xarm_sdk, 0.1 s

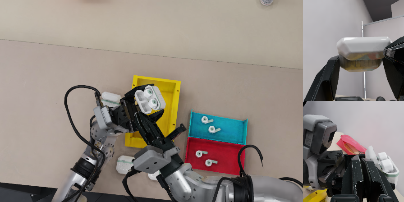R 298 67 246, 77 64 -2, 53 -62 57, 2. L 339 46 241, 35 -63 70, -88 -48 0, 53. Camera 107 15 1005, 29 4 -96, 15 -99 0
right.set_servo_cartesian([297.6, 67.5, 246.0, 91.8, -54.9, 128.5])
right.set_gripper_position(16)
left.set_servo_cartesian([339.4, 46.3, 241.2, 0.0, -45.9, 118.8])
left.set_gripper_position(550)

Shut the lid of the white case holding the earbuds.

right.set_servo_cartesian([301.5, 64.6, 251.8, 90.3, -54.9, 128.8])
right.set_gripper_position(21)
left.set_gripper_position(481)
